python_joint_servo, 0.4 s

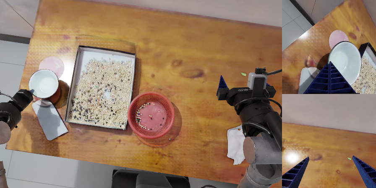R joints -11 -8 -8 -139 -14 86 -93, 443 -227 226, 82 11 -56, 14 -99 2, 103. L joints 11 39 28 -98 61 58 66, 354 505 79, 66 0 -75, 57 -66 49, 2. Camera 221 70 1002, 17 2 -98, 10 -100 0
right.servo_j([-0.183, -0.136, -0.133, -2.430, -0.251, 1.502, -1.621])
right.gripper.move(0.103)
left.servo_j([0.198, 0.686, 0.495, -1.703, 1.057, 1.014, 1.146])
left.gripper.move(0.002)

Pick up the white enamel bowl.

left.servo_j([0.207, 0.736, 0.466, -1.977, 1.078, 1.161, 1.041])
left.gripper.move(0.000)
